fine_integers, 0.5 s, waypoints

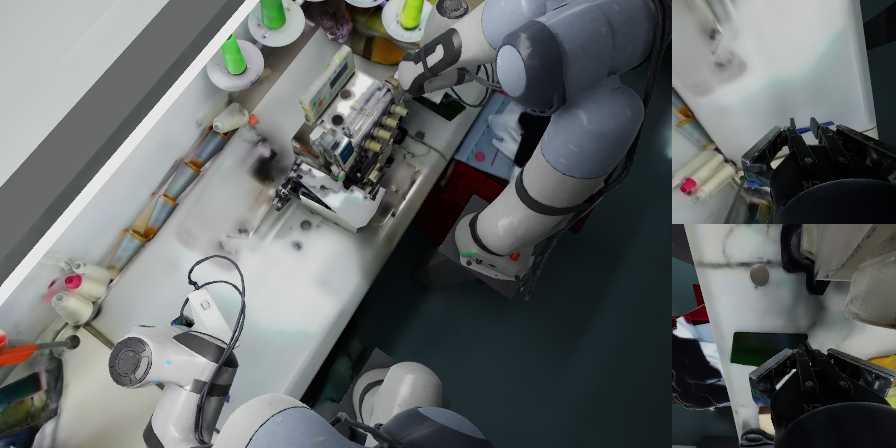R 369 -525 19, 0 -1 -100, 100 6 0, 9. L 415 359 154, 0 -1 -100, -94 35 0, 32. Camera 217 135 1098, 12 -17 -98, -82 -57 0
36882,-52476,1927,21533,22799,-56,884,41480,35892,15393,17889,-25729,46,3246

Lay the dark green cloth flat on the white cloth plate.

31176,-52839,18847,21049,26426,3404,0,41403,35876,15433,17912,-25726,73,3255
